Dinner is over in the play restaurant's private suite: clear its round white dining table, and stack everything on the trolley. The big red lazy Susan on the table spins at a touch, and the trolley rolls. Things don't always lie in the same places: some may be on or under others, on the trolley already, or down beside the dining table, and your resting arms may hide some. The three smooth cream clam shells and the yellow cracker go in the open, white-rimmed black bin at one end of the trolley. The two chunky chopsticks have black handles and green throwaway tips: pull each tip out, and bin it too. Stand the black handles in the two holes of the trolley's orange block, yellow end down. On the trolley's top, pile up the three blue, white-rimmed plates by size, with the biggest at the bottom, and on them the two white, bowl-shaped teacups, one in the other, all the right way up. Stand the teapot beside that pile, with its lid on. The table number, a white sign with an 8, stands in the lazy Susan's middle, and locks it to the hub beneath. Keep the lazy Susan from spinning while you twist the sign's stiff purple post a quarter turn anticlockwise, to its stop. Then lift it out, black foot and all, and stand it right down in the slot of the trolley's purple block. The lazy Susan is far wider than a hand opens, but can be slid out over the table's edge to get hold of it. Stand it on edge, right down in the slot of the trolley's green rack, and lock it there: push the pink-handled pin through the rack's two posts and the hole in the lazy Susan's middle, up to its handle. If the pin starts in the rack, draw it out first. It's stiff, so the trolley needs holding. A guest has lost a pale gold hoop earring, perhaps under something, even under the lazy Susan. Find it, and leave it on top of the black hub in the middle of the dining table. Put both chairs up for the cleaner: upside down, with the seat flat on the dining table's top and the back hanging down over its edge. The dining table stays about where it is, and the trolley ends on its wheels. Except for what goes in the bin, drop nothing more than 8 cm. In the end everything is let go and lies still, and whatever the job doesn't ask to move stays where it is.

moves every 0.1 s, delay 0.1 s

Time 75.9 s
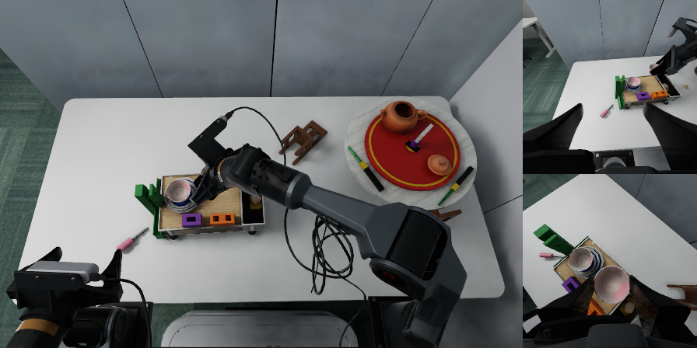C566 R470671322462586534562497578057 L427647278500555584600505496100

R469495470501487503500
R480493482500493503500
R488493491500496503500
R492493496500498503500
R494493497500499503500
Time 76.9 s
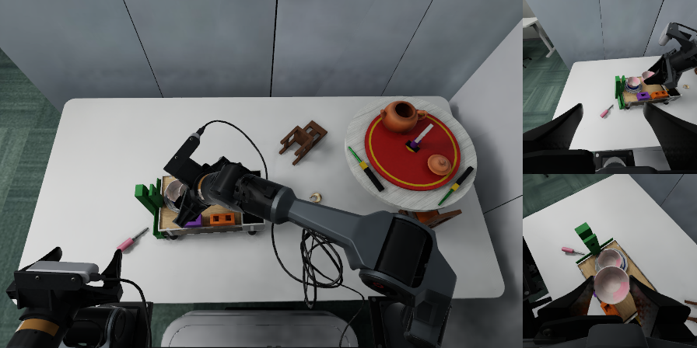C566 R461670313455585528551498586057 L427647278500555584600505496100

R499498499
R499498499
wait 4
R486504510
R471508520500501501500
R470516521
R479526516
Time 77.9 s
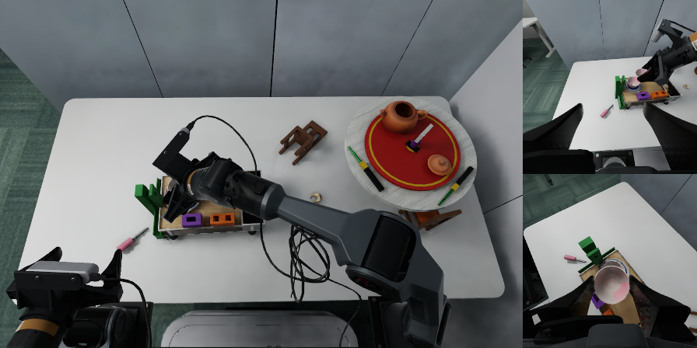C566 R454669316452583530551498586057 L427647278500555584600505496100

R492527508499501497500
R499524504499501497500
R502516503
R503510503
R504509502
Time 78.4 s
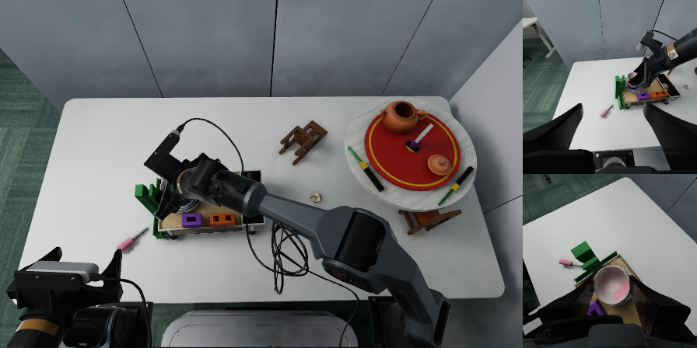C566 R449676318453583529550499586057 L427647278500555584600505496100

R504509502
R504509502
R504508502
R503507502499501499514
R503505502500501499509
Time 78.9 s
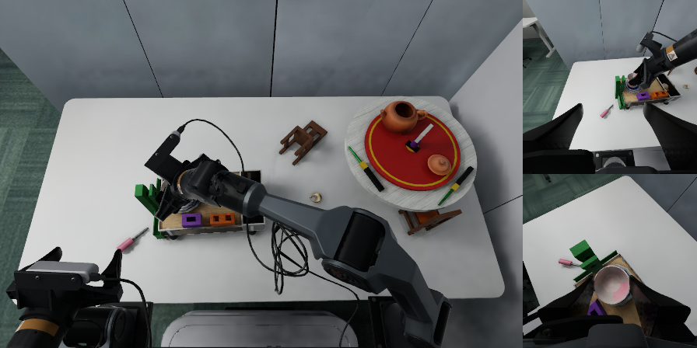C566 R449677318453584529551499586059 L427647278500555584600505496100

R502503502
R501502501
hold
hold
hold
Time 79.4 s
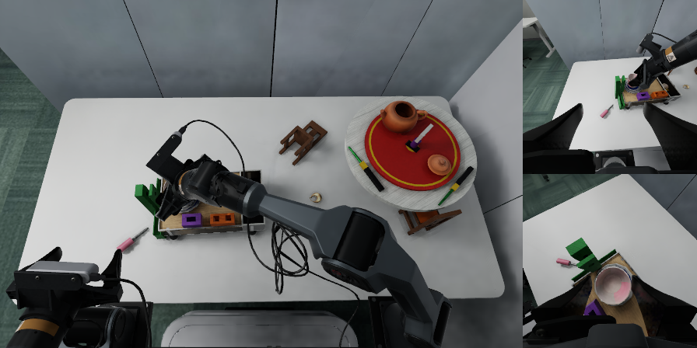C566 R450678318454584529551498586066 L427647278500555584600505496100

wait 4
R505491496
R510483492
R521475497499502500500
R530467503499505500500
R543464511499509500500
R554464517499512499500
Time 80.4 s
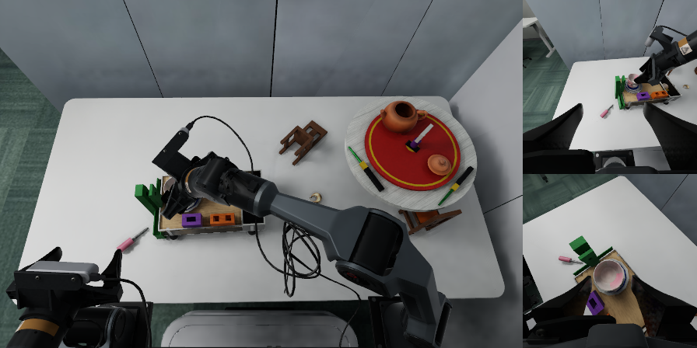C566 R456671318455584530554499584066 L427647278500555584600505496100

R564464520499515499500
R570464519499516499500
R574467517498518499495
R576470515498519499495
R578476515498521499492
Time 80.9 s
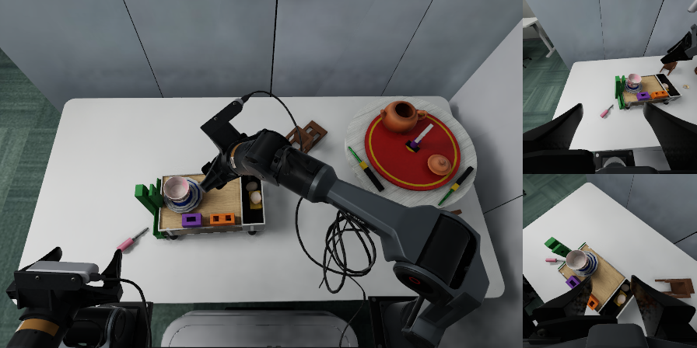C566 R481657327463584538571499571063 L427647278500555584600505496100

R579480517498522498492
R580485518498524498492
R581487519498525499492
R582490516498527499492
R582491514498527499492
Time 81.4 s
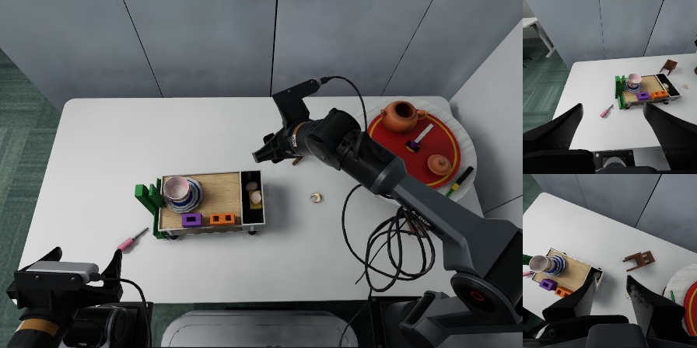C566 R512650336477586547590500544048 L427647278500555584600505496100

R583491508499528499492
R583492503499528499492
R584492497499529499493
R584493493499530499500
R583494487499530499500
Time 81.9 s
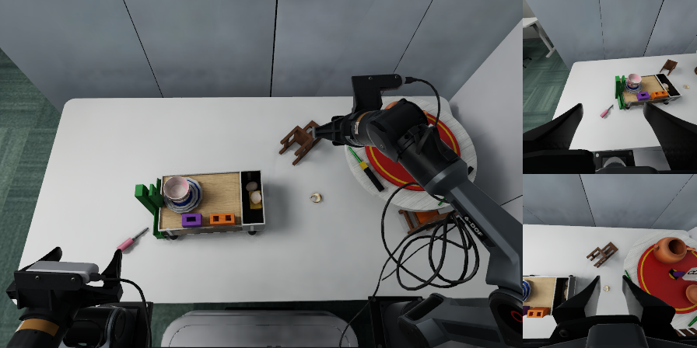C566 R545646341498586551600499506035 L427647278500555584600505496100

R583496482499531499500
R582502482500532499500
R582507483500533499500
R578517490501531498500
R575524495501530498500
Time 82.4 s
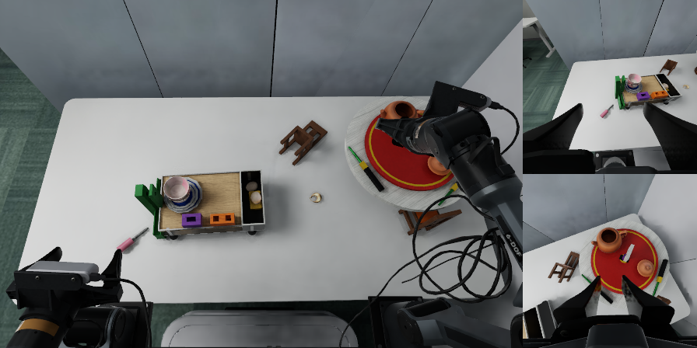C566 R579647338521586547592498462035 L427647278500555584600505496100

R564526498502525499500
R554525500502520499500
R539522500501514499500
R530518499501511499500
R517511499500506500500
